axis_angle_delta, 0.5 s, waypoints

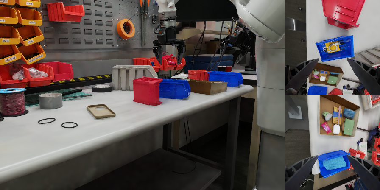R 336 -499 161, 34 0 -94, 94 -2 34, 82. L 471 -106 161, 2 -14 -99, 99 13 0, 82. Camera -127 840 239, 61 -76 -20, -78 -63 0

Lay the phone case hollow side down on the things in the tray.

right position: 0.0 0.1 -0.1; rotation: -0.27 0.93 0.25 0.1; gripper: 8.3
left position: 7.6 24.1 -3.0; rotation: 0.00 -0.06 1.00 34.4; gripper: 8.3
